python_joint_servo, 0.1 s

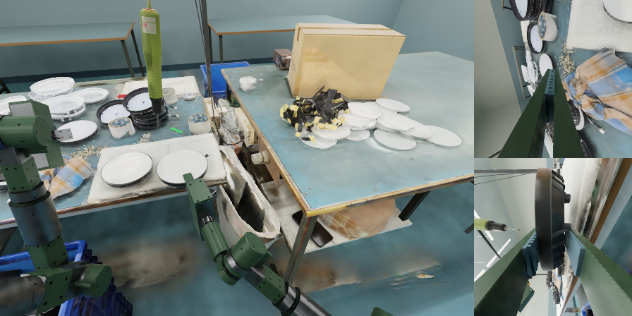R joints 124 -102 -143 -89 -34 44 137, 594 142 52, 89 45 -1, -1 0 -100, 28. L joints -124 -93 95 -128 21 109 82, 657 496 156, 77 27 -57, -54 -19 -82, 0. Torso joints 569. Base. Head 0 40. Camera 135 1 522, 77 0 -64, 1 -100 0
right.servo_j([2.163, -1.786, -2.490, -1.553, -0.592, 0.768, 2.397])
right.gripper.move(0.028)
left.servo_j([-2.171, -1.624, 1.650, -2.240, 0.375, 1.904, 1.437])
left.gripper.move(0.000)
torso.move(0.569)
base.move(0.000, 0.000, 0.000)
head.move(0.000, 0.700)

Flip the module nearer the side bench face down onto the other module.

right.servo_j([2.174, -1.790, -2.484, -1.573, -0.567, 0.791, 2.370])
right.gripper.move(0.000)
